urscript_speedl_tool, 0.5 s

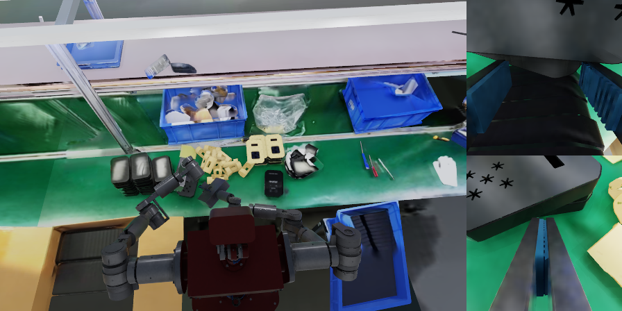R -177 1322 523, -59 67 46, 62 1 79, 0. L -305 1314 550, -34 94 6, -11 3 -99, 56. Camera 1376, -1 88 47, 100 1 0

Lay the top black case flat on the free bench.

speedl(in_tool([0.004, -0.002, 0.010, 0.00, 0.00, 0.00]), a=5) # right
rq_move(255) # right
speedl(in_tool([0.018, 0.014, -0.003, -0.04, 0.11, 0.05]), a=5) # left
rq_move(61) # left
